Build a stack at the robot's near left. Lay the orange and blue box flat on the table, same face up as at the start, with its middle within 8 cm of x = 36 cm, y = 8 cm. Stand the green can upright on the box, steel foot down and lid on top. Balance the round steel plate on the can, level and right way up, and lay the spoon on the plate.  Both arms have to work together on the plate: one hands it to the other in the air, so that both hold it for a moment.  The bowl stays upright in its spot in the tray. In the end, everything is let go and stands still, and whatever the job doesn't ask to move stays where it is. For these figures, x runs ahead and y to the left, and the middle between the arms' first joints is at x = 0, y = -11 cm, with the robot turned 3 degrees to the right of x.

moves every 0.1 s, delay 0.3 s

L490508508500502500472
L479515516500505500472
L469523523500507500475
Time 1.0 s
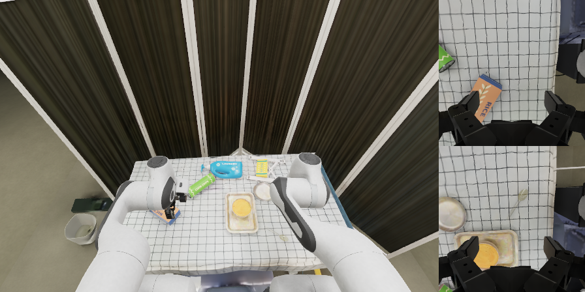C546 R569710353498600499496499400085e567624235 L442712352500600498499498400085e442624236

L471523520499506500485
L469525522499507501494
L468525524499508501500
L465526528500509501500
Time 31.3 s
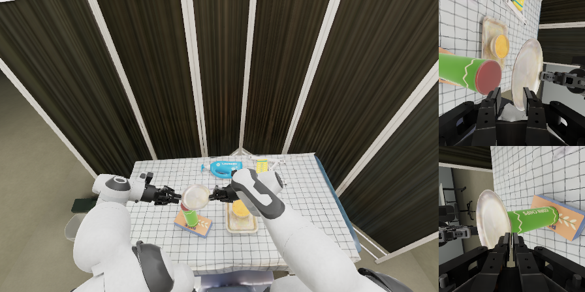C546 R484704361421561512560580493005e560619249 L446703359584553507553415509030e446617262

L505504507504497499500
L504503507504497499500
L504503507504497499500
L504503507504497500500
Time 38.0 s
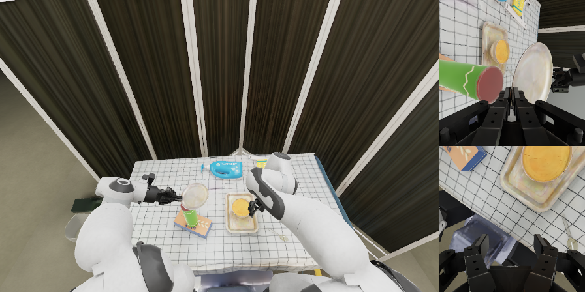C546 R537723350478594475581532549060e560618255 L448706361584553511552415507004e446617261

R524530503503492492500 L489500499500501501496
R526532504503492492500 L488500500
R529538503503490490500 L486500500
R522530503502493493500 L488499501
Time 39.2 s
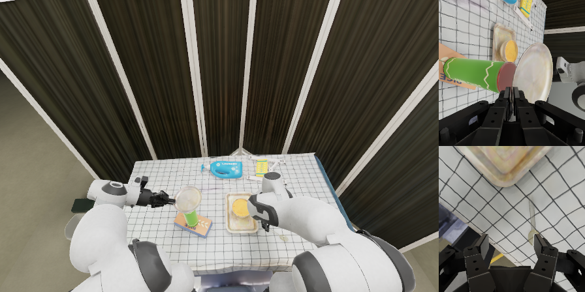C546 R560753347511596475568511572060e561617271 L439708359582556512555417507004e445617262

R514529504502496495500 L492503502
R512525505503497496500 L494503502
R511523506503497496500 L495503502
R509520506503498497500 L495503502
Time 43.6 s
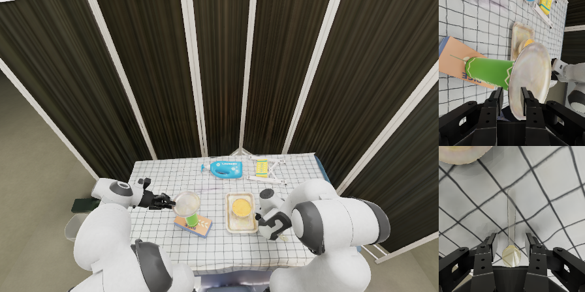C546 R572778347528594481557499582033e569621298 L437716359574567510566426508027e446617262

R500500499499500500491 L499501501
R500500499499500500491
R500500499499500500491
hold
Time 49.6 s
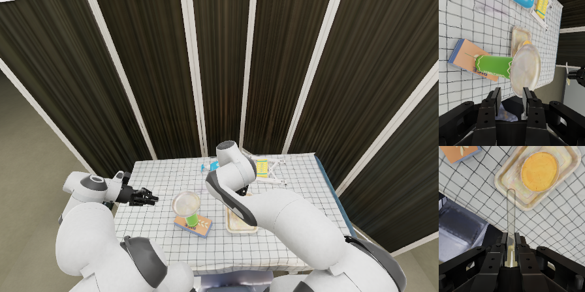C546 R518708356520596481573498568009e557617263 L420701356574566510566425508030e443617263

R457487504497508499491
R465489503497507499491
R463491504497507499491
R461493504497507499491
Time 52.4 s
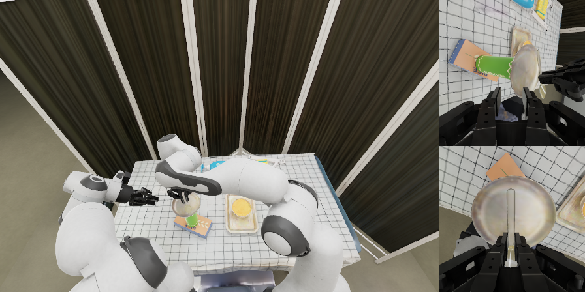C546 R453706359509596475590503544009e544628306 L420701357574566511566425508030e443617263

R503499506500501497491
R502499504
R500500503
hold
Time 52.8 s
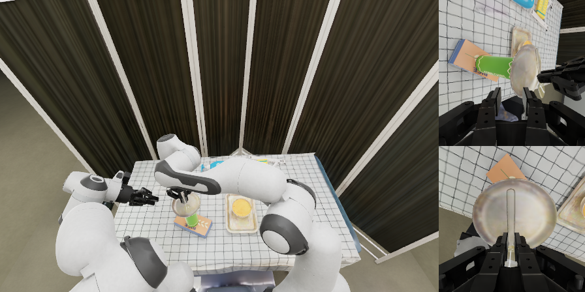C546 R453707360510596475590502544009e544629307 L420701357574566511566425508030e443617263

hold
hold
hold
hold
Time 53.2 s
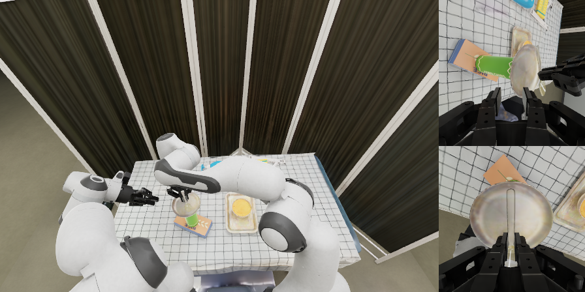C546 R453707361511596475590500543009e543630309 L420702357574566510566425508030e443617263

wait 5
R502509499
R502519498
R503525497
R502528498
R501522500
R501515502
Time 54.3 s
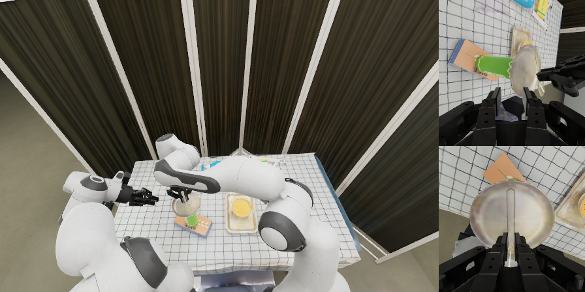C546 R453708360512596474590500543009e543631309 L420702357574566511566425508030e443617263

R500509504
R500506505
R500505505
R500505504
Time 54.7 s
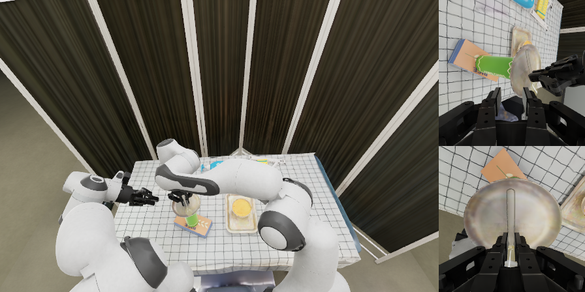C546 R453713359513595473590500544009e543631310 L420702357574566511566425508030e443617263

R501505503
R502503501
R502501500501500500521
R501499499501500500521
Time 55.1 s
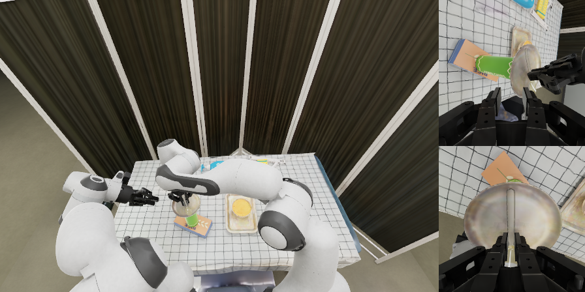C546 R453714359512596474590500543009e543631310 L420702357574566511566425508030e443617263

R501498499501500500521
R501497499501500500512
R501498499
hold
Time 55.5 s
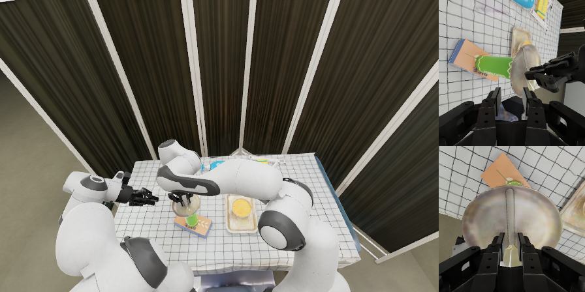C546 R453715360511596475590501543023e543631310 L420702357574566511566425508030e443617263

hold
hold
hold
hold
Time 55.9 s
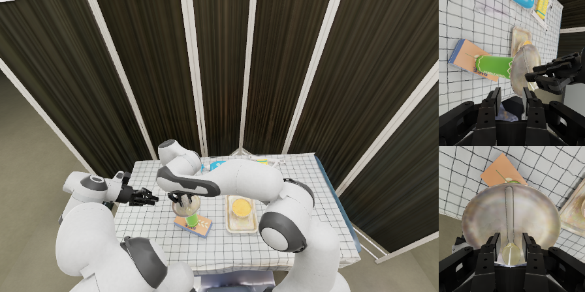C546 R453714360512596476590500543030e543630309 L420702357574566511566425508030e443617263

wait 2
R499485500
R500470500
R500460499
R507452496498500499540
R512451494498499499540
R515455493497499499540
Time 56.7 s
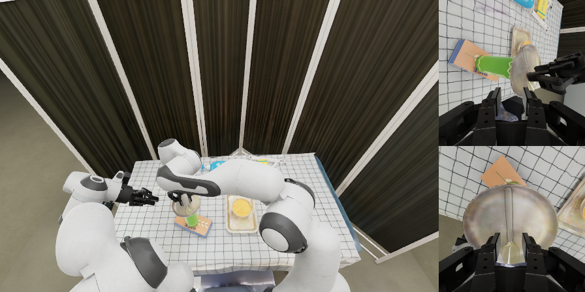C546 R454712360511597477590500543030e544630308 L420702357574566511566425508030e443617263

R513467494497499500540
R514473495496499500534 L500500500500500500540
R514478495496498500525 L500500500500500500540
R513480495496498500516 L500500500500500500540
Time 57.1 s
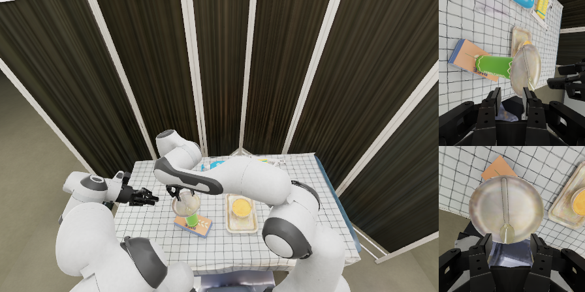C546 R456699360511597478591499542056e545627304 L420702357574566510566425508030e443617263

R512481495496498500507 L500500500500500500540
R511482494497498500500 L500500500500500500534
R509484494497499500500 L500500500500500500525
R509485494497499500500 L500500500500500500516
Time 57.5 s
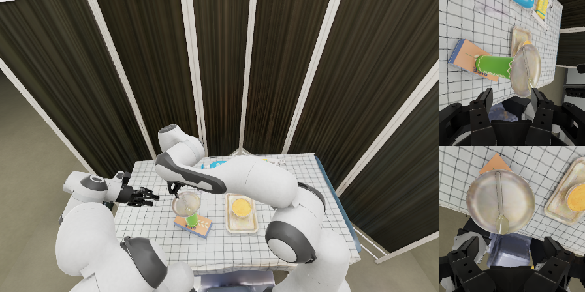C546 R459694360511597478591499542085e546626302 L420702357574566510566425508056e443617263

R509486494496498500500 L500500500500500500507
R509486495496498500500
R508488495496498500500
R506490496497499500500
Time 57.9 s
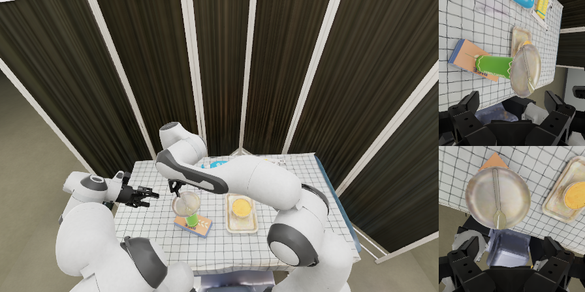C546 R461690360511597478591499542085e547625300 L420702357574566510566425508085e443617263

R505492496497499500500
R504493496496498500500
R504494495496498500500
R503494496496498500500
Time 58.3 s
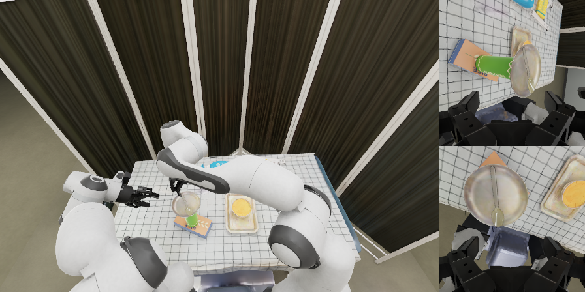C546 R462689359511597478591499542085e548624299 L420702357574566510566425508085e443617263

R502495497
R501496499
R500498500
hold
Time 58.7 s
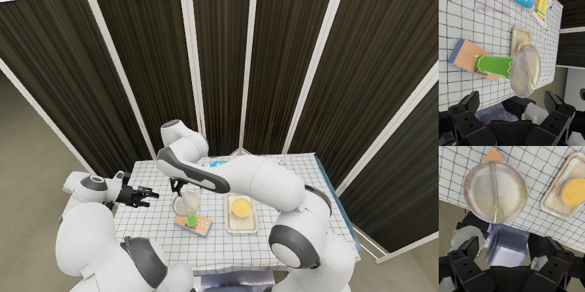C546 R463688359512596476590499543085e548624299 L420702357574566510566425508085e443617263

hold
R498502500
R498502500
R498502500
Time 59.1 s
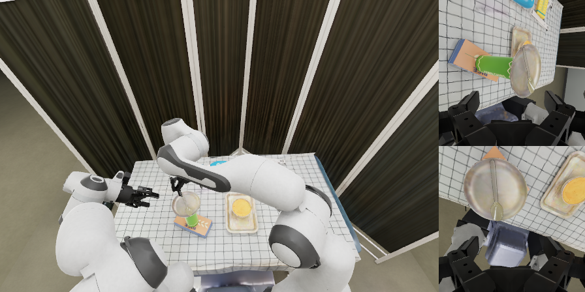C546 R464687358512596475590500543085e548624299 L420702357574566510566425508085e443617263

R498501500
hold
hold
hold
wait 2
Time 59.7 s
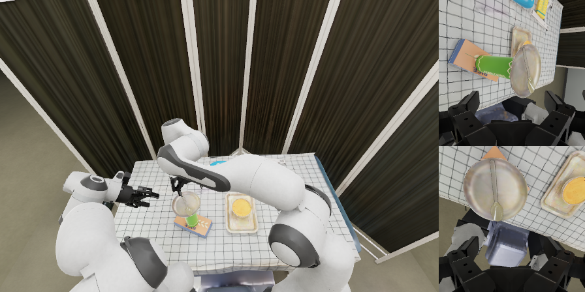C546 R464687358512596475590500543085e548624299 L420702357574567510566425508085e443617263

hold
hold
hold
hold
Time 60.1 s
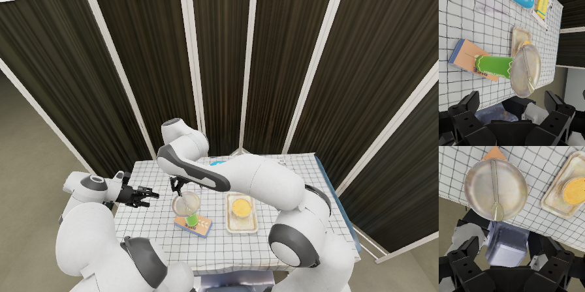C546 R463687358512596475590500544085e548624299 L420702357574567510566425508085e443617263

hold
hold
hold
hold
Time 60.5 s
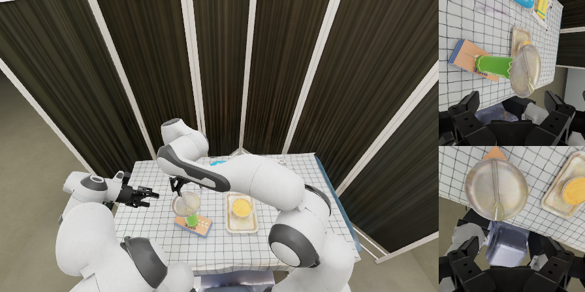C546 R463687358512596475590500544085e548624299 L420702357574567510566425508085e443617263

hold
hold
hold
hold
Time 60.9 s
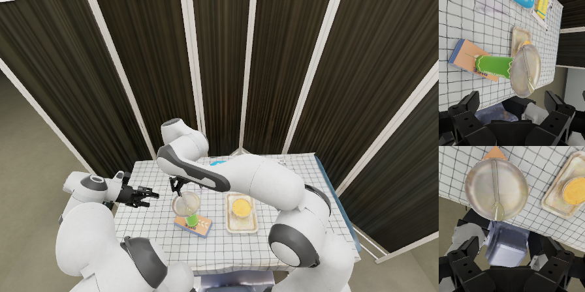C546 R463687358512596475590501544085e548624299 L420702357574567510566425508085e443617263

done
